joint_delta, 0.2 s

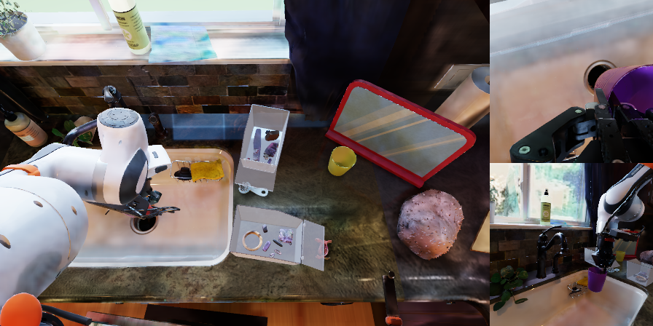R joints 6 -4 12 -145 17 132 11, 388 163 103, -18 17 -97, 13 98 14, 6. Camera 165 -171 850, 47 7 -88, 13 -99 -1

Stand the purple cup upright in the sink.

R484570485538469522506495
